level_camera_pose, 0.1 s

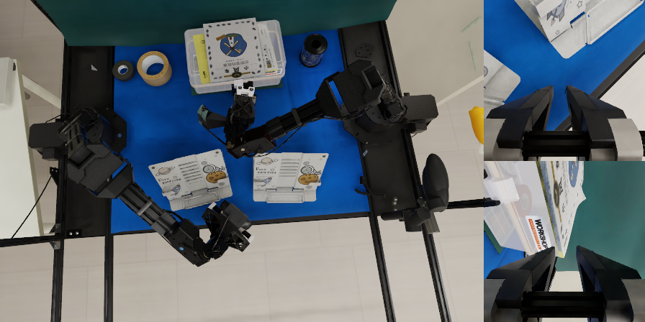R 17 762 385, 17 23 96, 4 -97 22, 20. L -10 867 25, 43 74 52, 77 -1 -64, 12. Camera 941, 0 98 21, 100 0 0
R504690346517523596504403522020 L498717256543574552577499436012

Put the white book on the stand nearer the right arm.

R505694347519522596504402521022
